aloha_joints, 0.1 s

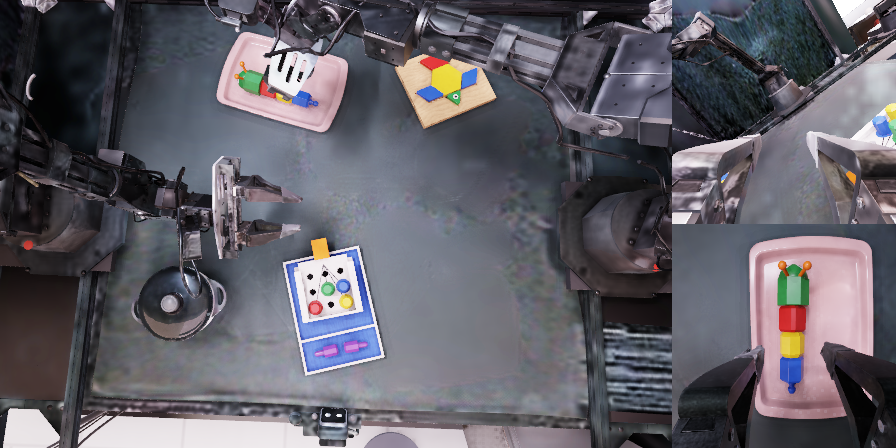R joints -24 36 -27 6 50 -12, 236 109 102, 13 47 -87, 97 -25 0, 44. L joints 5 19 67 9 -89 36, 0 71 126, -9 -99 4, -80 5 -59, 39. Camera -104 4 708, 15 1 -99, 4 -100 0
[0.083, 0.339, 1.161, 0.165, -1.547, 0.622, 0.57, -0.422, 0.636, -0.468, 0.100, 0.876, -0.202, 0.63]

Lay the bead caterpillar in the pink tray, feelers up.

done
